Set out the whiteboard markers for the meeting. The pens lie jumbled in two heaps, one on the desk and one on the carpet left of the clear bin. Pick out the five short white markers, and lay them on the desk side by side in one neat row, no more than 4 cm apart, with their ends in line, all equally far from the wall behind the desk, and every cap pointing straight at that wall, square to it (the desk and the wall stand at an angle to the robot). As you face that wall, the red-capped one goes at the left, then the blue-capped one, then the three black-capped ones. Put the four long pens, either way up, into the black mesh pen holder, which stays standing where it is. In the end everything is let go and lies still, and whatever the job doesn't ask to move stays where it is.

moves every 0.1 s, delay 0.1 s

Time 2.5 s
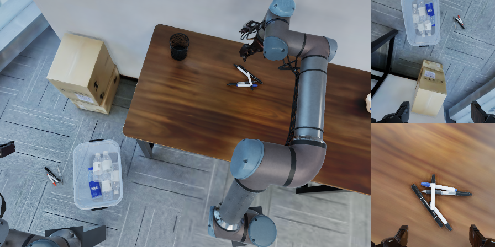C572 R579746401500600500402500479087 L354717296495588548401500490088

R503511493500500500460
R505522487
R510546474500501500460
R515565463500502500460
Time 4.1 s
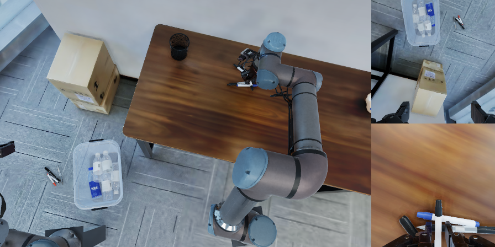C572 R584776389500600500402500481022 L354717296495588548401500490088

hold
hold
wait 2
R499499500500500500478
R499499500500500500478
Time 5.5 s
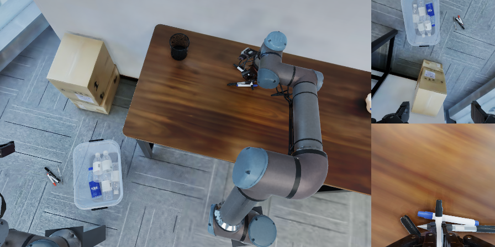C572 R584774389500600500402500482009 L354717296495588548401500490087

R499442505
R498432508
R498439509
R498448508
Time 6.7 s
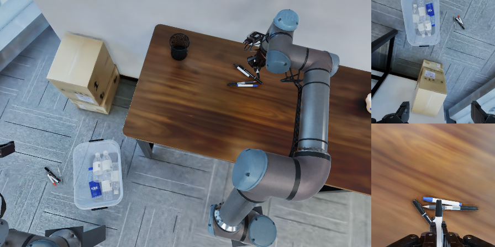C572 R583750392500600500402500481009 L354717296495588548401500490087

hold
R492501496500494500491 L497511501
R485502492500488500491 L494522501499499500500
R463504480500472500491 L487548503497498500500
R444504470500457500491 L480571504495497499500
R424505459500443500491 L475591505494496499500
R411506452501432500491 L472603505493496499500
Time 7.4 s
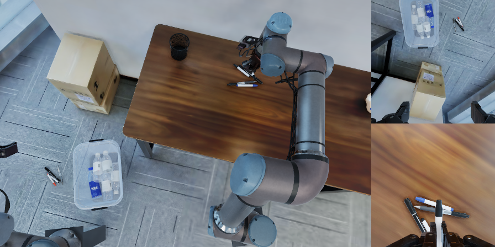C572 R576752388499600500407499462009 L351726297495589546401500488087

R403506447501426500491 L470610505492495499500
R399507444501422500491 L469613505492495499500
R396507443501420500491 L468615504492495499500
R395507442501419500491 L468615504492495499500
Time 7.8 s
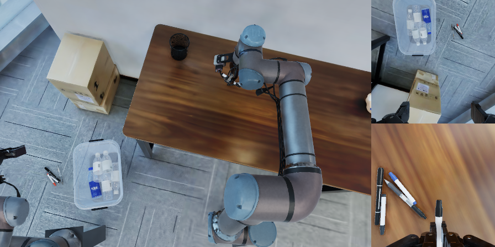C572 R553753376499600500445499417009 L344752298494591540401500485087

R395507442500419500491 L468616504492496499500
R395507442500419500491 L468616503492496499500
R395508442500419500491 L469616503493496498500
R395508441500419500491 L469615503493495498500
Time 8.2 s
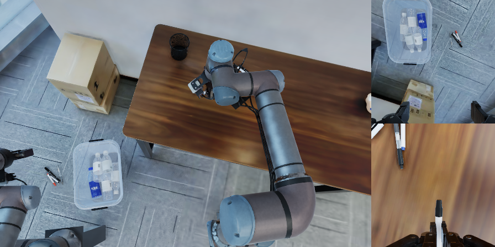C572 R527755362499600499510499401009 L337780300493594534402500481087

R396508442501419500491 L469615503493495498500
R396507442501419500491 L469615503492495498500
R405507447500426500491 L469615503492495498500
R413507451500433500491 L469616503492495498500
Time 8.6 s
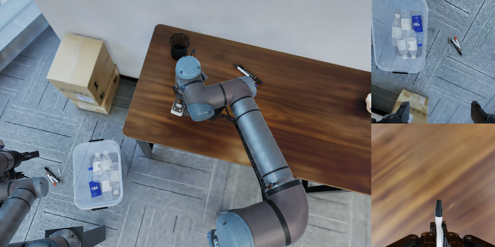C572 R499757346500600499576500435009 L328811302494596527403500476087

R432505462500448500491 L469616503492495498500
R448503471500460500491 L469616504493495498500
R467502482500474500491 L468615505493495498500
R480501490500485500491 L468616505493496498500
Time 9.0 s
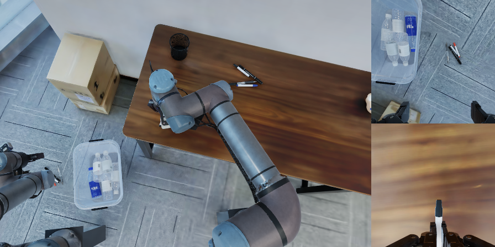C572 R485758338500600499595500469009 L322835303494598521404500473087

R490501495500492500491 L469616505493496498500
R495500497500496500491 L469616505493496498500
R498500499 L469616504493495498500
L469616504493495498500
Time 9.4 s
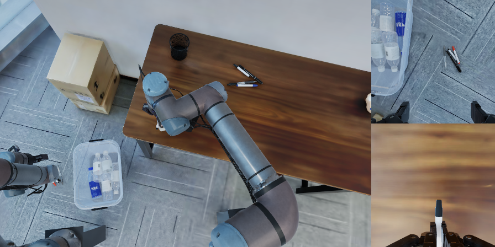C572 R481759336500600499598500479009 L314863304495599515405500469087

L469616504493495498500
L469616505493495497500
L469616505493495497500
L469616505493495497500
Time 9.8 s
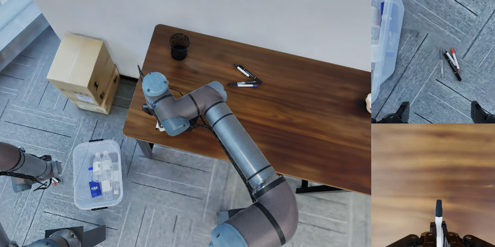C572 R481759336500600499598500480009 L306890306497600509406500465087

L471612504493496497500
L472608504493496497500
L477589502494497498500
L482571502495497498500
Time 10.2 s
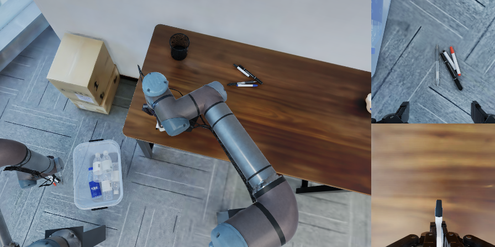C572 R481759336500600499598500480009 L298920307499600503408500462087

L488547500497498499500
L492528500
L496515499
L498508499
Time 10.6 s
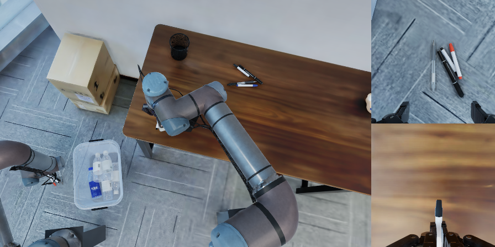C572 R481759336500600499598500479009 L296931307500600500408500460087

L499504499
L499502499
hold
hold
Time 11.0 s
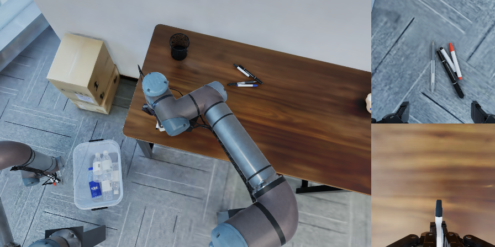C572 R481759336500600499598500479009 L295932307500600500408500460087

hold
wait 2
R501508504 L496506499498495499460
R502515508 L491512498496491498460
R503531514 L478529495491478495460
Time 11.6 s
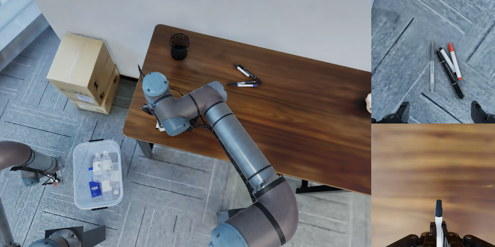C572 R481759336500600499598500479009 L295933307500600499409500458087

R504544519 L466544492487467492490
R504546517 L461556491485461489460
R503545513 L460562490485459488465
R502539508 L469559492489468490477
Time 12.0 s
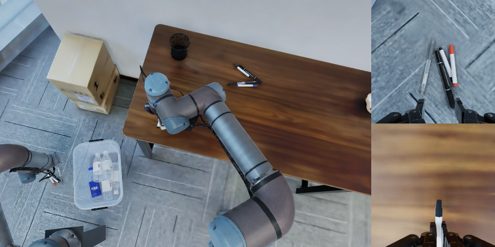C572 R482769340500600499598500479009 L287944305509599490423500436047

R501533504 L478555494492477493477
R501525502 L487546496495486496486
R501518501 L493538498497492497500
R501512501 L497529499499496499500
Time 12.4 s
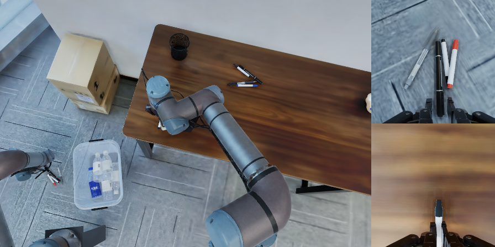C572 R482776341500600499598500479009 L282956304517598486437500423024

R500507500 L499521500
R500504500 L500513500
R500503500 L500508500
L500504500
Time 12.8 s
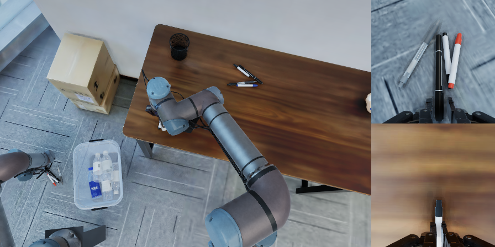C572 R482777342500600499598500479009 L281961303517597486438500422024

L500502500
hold
hold
hold
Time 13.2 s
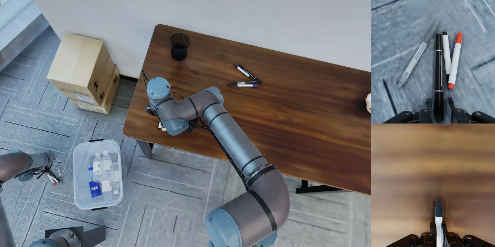C572 R482778342500600499598500479009 L281962303518597486438500422024

hold
R500499500500500500514 L500500501500500500475
R500499500500500500507 L500500501500500500475
R500499500500500500507 L500500501500500500475
R500499500500500500507
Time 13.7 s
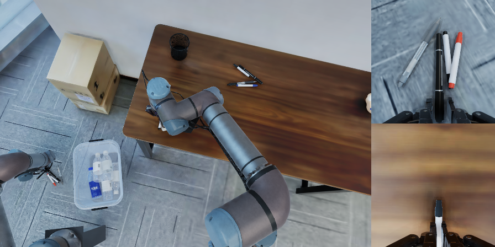C572 R482778342500600499598500479010 L281962303517597486438500422018

R500496500500500500505 L500497500500500499488
R500493500500500500495 L501494499500500499488
R500483500 L501485499500500500488
R500474500 L500476500
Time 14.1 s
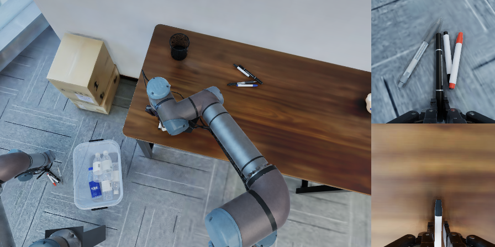C572 R482777341500600498598499479016 L282961303518597486438500422012

R498455493 L498453502
R496439486 L496434504501500502490
R495439482 L493417506503500504490
R495444480 L492406507504500505490
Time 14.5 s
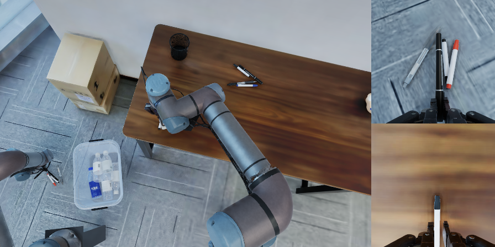C572 R482768340500600498598499479016 L281952303518597486438500421012

R496460484 L492416507504500505490
R497475489 L493430506503500504490
R498486494 L495452504502500503490
R499493497 L497470503
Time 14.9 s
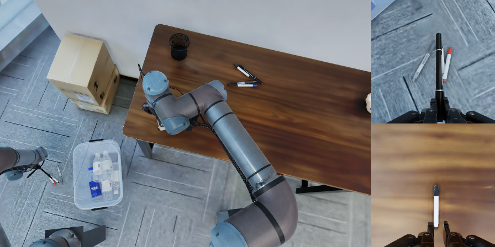C572 R481758336500600498598499479016 L279931305514598489438500421012

R499496498 L498483502
R499497499 L499491501
R499498499 L499495501
L500497501
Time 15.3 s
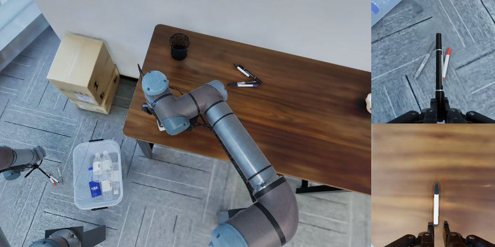C572 R481757336500600498598499479016 L279927305513599490438500421012

hold
hold
hold
hold
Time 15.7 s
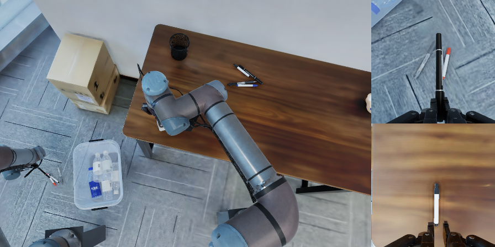C572 R481756336500600499598500479016 L279926306513599490438500421011

hold
R509500506501504500507 L504491502500501500490
R518500511501508500507 L508480504
R542499526501518500507 L518454510502503501490
R563499538502527499507 L528432515502504502490
R581499549502534499500 L539415521504506504490
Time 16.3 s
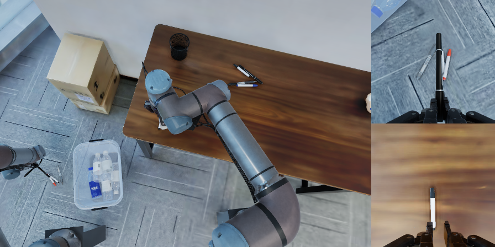C572 R487756340500600499596500470023 L282920307512599490437500422011

R593499556502539499500 L547406525504508505490
R600499559502542498500 L553403528505510506490
R604498561502544498500 L558402530506511506490
R606498561502544498500 L562404532507512507490
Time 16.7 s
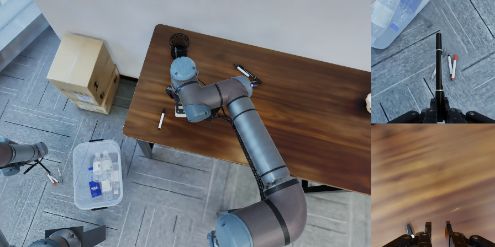C572 R508756354501600501581500441023 L293897314507600493432500427011

R606498562502545498500 L565405533508513507490
R606499563502544497500 L568408535509514507490
R607499563502545497500 L570409536509515507490
R602499559501542497500 L572411537510516508490
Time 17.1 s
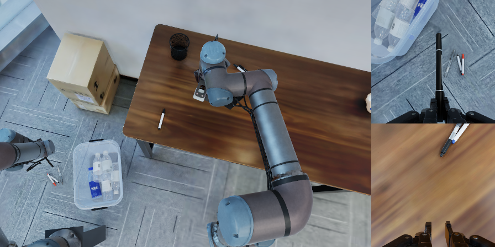C572 R530755367503600502558500418023 L306877322501600498425500434011

R597499556501540497500 L574413538511517508490
R578500545500533498500 L576415539511517508490
R562500535500526498500 L577416540512518507490
R540501522500517499500 L578417541512518507490
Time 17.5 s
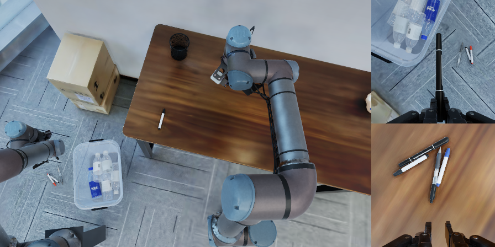C572 R555754382506600502525500403023 L326853333494599509416500447011

R525501513500510499500 L578417541513518506490
R513501507500505500500 L578418541513518506490
R507501503 L578418540513518505490
R504501502 L579418540513518505490
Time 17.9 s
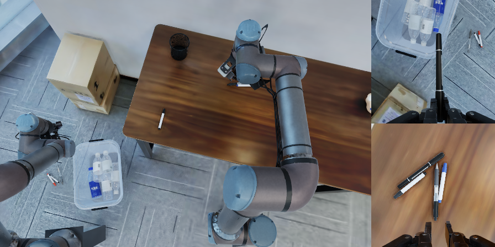C572 R560754385507600502517500401023 L345833344491597521408500460011

R502502501 L579418540513518505490
R501502500 L579418541513518504490
L579417542514518504490
L579417542514518503490
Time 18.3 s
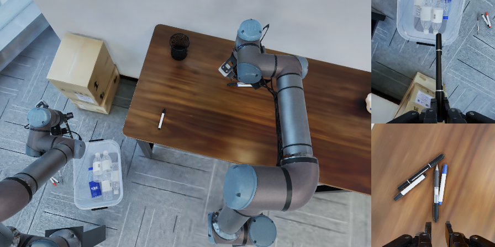C572 R561754386507600501516500401023 L364814354491594532403500474011

L580417542514518502490
L580417542514518502490
L580417543514518501490
L581418543514518501490
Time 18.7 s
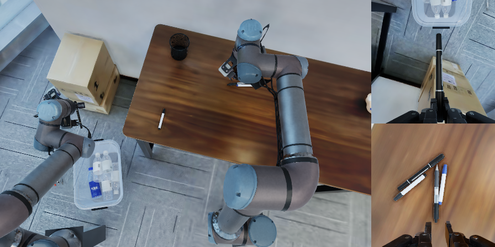C572 R561754386507600501516500401023 L383794365495590544401500489011

L582420544514518500490
L584422544514518500490
L585424545514517499490
L587426545513517499490
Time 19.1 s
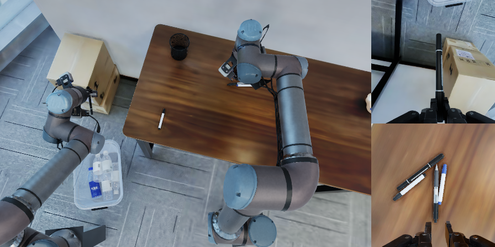C572 R561755385507600501516500401023 L400777374501584554400500502011

L588429546513516499490
L590433547512516499490
L591435548511515498490
L593438548511515498490
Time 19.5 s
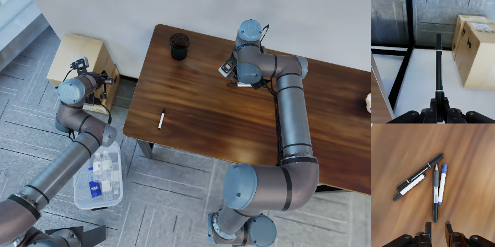C572 R561755385507600501516500401023 L424758388511577563402500518011

L594441549510514497490
L596444549510514497490
L597446550510513497490
L598449551509513497490
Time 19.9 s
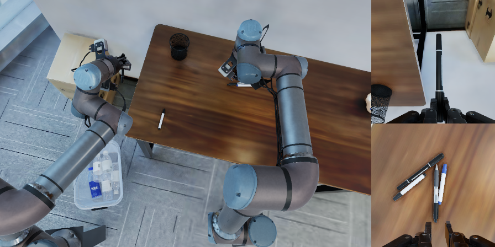C572 R561755385507600501516500401023 L443745398520572567404500528011

L598451551509512497490
L599454552508512497490
L600457552508511497490
L597460550507511497490
